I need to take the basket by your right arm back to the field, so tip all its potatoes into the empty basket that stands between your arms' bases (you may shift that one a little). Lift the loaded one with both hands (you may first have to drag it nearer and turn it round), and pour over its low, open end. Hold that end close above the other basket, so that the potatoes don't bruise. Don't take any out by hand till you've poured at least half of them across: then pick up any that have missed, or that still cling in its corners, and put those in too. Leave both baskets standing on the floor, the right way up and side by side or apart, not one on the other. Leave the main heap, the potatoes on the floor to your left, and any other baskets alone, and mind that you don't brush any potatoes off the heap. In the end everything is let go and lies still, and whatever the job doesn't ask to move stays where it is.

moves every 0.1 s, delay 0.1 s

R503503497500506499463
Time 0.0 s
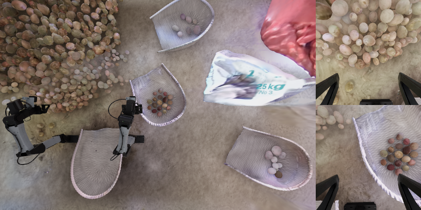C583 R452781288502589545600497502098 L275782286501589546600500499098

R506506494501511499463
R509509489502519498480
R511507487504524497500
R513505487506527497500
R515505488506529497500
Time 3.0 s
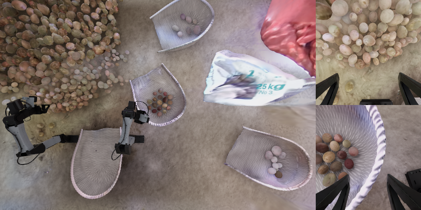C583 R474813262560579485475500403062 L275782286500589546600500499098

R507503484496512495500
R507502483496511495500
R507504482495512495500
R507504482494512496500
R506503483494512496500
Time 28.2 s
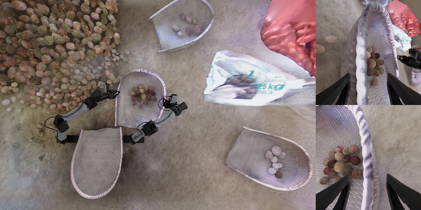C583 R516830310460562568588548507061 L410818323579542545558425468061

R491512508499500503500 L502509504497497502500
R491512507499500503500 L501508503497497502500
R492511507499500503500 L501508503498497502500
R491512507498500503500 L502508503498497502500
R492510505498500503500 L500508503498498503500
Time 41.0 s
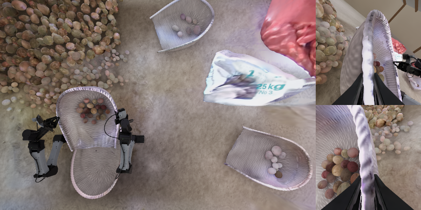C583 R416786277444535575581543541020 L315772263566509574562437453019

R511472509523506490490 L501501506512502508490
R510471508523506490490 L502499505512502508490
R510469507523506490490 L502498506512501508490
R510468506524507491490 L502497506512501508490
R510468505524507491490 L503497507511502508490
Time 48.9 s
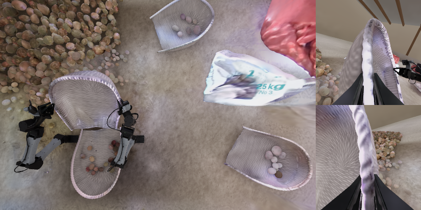C583 R430754296449508586583532546020 L328737287569476568558463428018

R536502532506510487490 L532553546482503511490
R541506533505510487490 L538556548481503511490
R536504530506510487490 L533555543482503511490
R538508532505509487490 L535559545481503512490
R531502527507509486490 L526556537483503511490
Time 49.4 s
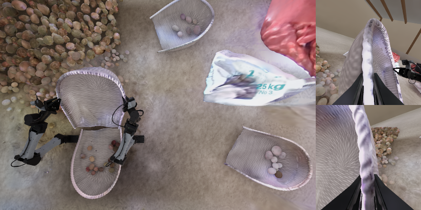C583 R438758301450513586583536543020 L336740295571482568558459429018

R527498524508509486490 L523553532485503511490
R533503524507509486490 L529557535483503511490
R543508528505510486490 L538561540482504511490
R539507527506509486490 L536560539482504511490
R530506524506508486490 L527561534483503511490
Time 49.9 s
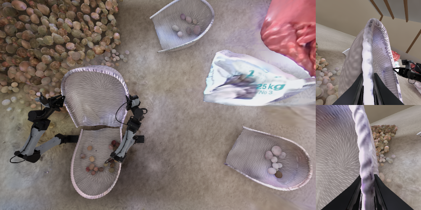C583 R444761305451515586583538541020 L342742300572485568557457430018

R533508525505509485490 L528562534482503511490
R532504523506509485490 L526559531483503511490
R541511526504509486490 L537565537481504512490
R535511523505508485490 L531565532482504512490
R529507521506508485490 L525563528483503511490
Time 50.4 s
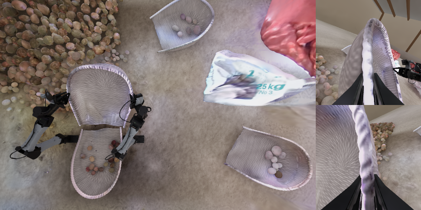C583 R450764307452518586583540538020 L349744305573488567556454431018

R534510522505508485490 L530566530482504511490
R533507521506508485490 L527563528483504511490
R530506521506508485490 L525563527483503511490
R535512522504508485490 L531568530482504512490
R533508521505508484490 L528566528482504511490
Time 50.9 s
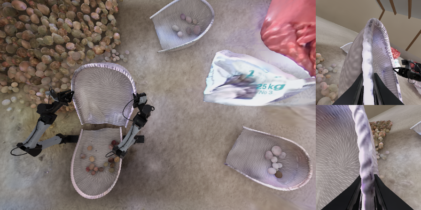C583 R455767309453520586583542536020 L353746308574490567556453432018

R530508520505507484490 L526565527483503511490
R524508519505507484490 L520565523483503511490
R534512520504508484490 L528569526482504512490
R534511520504508484490 L528568526482504512490
R531510519504507484490 L526568525482503512490
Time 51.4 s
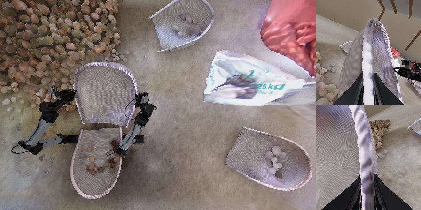C583 R459769310454521586583543534020 L357747311575492566555452432018

R524509517505507484490 L520567521483503511490
R534512519503508484490 L528570525482504512490
R534511519504508484490 L527569525482504512490
R531511519504507484490 L526568524482504512490
R525510517504506484490 L520569520483503512490
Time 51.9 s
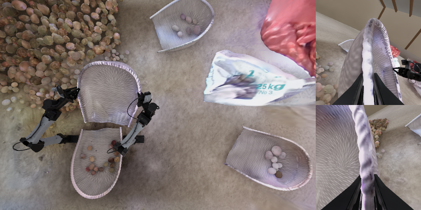C583 R464771311455523586584544532020 L362749314576494565555450432018

R534515519503507484490 L528573524481504512490
R534514519503507484490 L528572524482504512490
R531514518503507484490 L526572523482504512490
R525512516503506484490 L520571519482503512490
R523509515504506484490 L517567517483503511490
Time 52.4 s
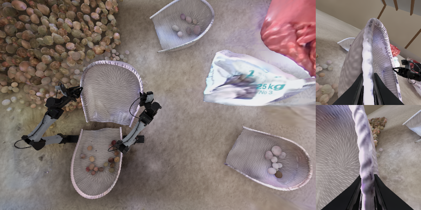C583 R467773312455524586584545531020 L365751316576496565554449433018

R535516517502507484490 L529574523481504512490
R535516517502507484490 L529574523482504512490
R530515515503506484490 L525572520482504512490
R534517513501507484490 L529573519481504512490
R530512512502506485490 L525566516483504512490
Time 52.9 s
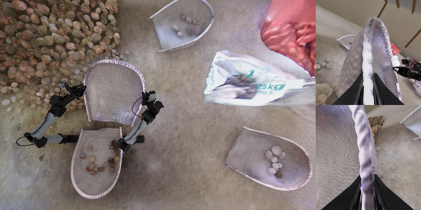C583 R471776314456526586584545529020 L369754319577499564554447434018

R539519513500507485490 L535572521482505512490
R533519512500506485490 L529572518483504512490
R527516512500506485490 L523569515483503512490
R521512510501505485490 L516566511485503512490
R531516511500506485490 L525569515483503512490
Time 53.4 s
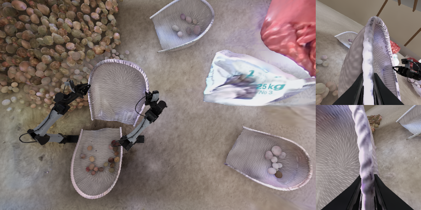C583 R477780315457528586584546527020 L375757322578502562553445435018

R531516511500506485490 L525568515484503512490
R528516511500506485490 L523569514484503512490
R533523510498506486490 L529575516482504512490
R531520510498506486490 L525572515483503512490
R527518510499505485490 L523571514484503512490
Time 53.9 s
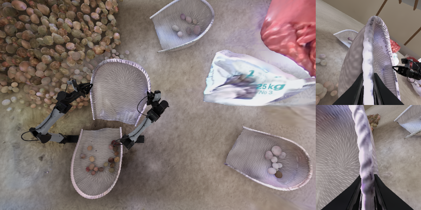C583 R482782316459529586585547525020 L381759325579504561552444435018

R521517508499505485490 L516569510484503512490
R530521508498506486490 L524572514483503512490
R529520509498506486490 L524571514483503512490
R527519509498505486490 L522571513484503512490
R521517508498505485490 L515570510484502512490
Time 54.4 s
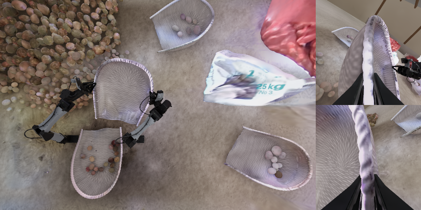C583 R485784316459531586585548523020 L384761326580506559551443436018

R519514508499505485490 L512566509485502511490
R529522508497505486490 L524573513483503512490
R529522508497505486490 L524574513483503512490
R526521507497505486490 L521571511484502512490
R529526505495505487490 L524574511483502512490
